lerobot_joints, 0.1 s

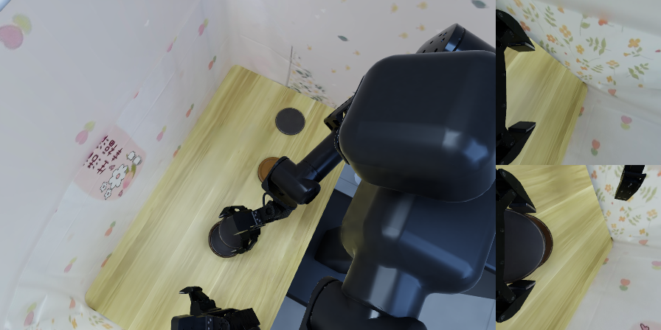R joints -12 -9 73 -92 -30 33 -26, 280 194 88, 49 59 -65, 77 -64 0, 103. L joints 46 79 -26 -122 77 -34 55, 278 438 164, 67 38 -64, 49 -87 0, 107. Camera 185 221 1087, 14 -25 -96, -88 -48 0
{"right_j1.pos": -11.5, "right_j2.pos": -9.4, "right_j3.pos": 72.9, "right_j4.pos": -92.5, "right_j5.pos": -30.1, "right_j6.pos": 33.4, "right_j7.pos": -25.9, "right_grip.pos": 96, "left_j1.pos": 45.6, "left_j2.pos": 79.5, "left_j3.pos": -26.4, "left_j4.pos": -121.5, "left_j5.pos": 77.1, "left_j6.pos": -34.3, "left_j7.pos": 55.2, "left_grip.pos": 99}

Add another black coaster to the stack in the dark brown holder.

{"right_j1.pos": -13.0, "right_j2.pos": -5.5, "right_j3.pos": 72.8, "right_j4.pos": -87.1, "right_j5.pos": -29.3, "right_j6.pos": 31.4, "right_j7.pos": -24.5, "right_grip.pos": 86, "left_j1.pos": 45.6, "left_j2.pos": 79.5, "left_j3.pos": -26.4, "left_j4.pos": -121.5, "left_j5.pos": 77.1, "left_j6.pos": -34.3, "left_j7.pos": 55.2, "left_grip.pos": 100}
